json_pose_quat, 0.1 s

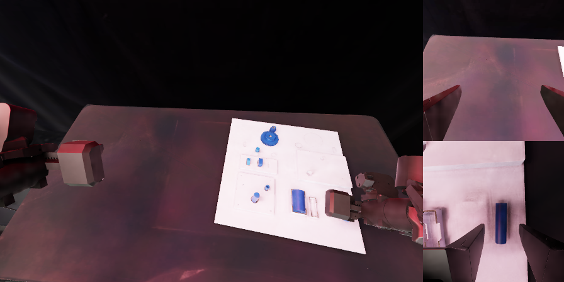R 308 -365 39, 26 -6 -96, -22 -98 0, 38. L 348 246 273, 75 -2 -66, -1 -100 1, 86. Camera 185 -16 545, 56 4 -83, 3 -100 -3
{"right": {"position": [0.308, -0.365, 0.039], "rotation": [0.014, 0.985, -0.110, 0.136], "gripper": 0.038}, "left": {"position": [0.348, 0.246, 0.273], "rotation": [0.008, 0.911, -0.003, 0.412], "gripper": 0.086}}

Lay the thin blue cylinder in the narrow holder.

{"right": {"position": [0.309, -0.365, 0.034], "rotation": [0.015, 0.984, -0.112, 0.135], "gripper": 0.039}, "left": {"rotation": [0.007, 0.911, -0.002, 0.413]}}
